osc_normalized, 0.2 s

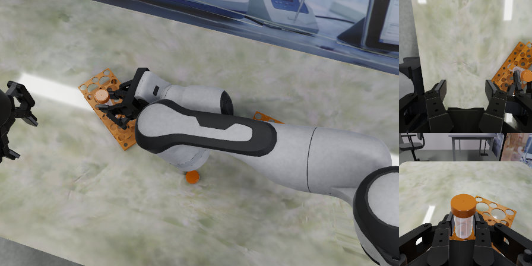R 478 287 96, -1 90 -44, 100 2 0, 27. L 293 333 274, 1 0 -100, 100 -2 1, 58. Camera 172 -50 872, 36 12 -93, 31 -95 0

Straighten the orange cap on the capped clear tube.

[0.007, 0.006, 0.012, 0.003, -0.007, -0.001, -0.50, 0.000, 0.000, 0.000, 0.000, 0.000, 0.000, -0.35]
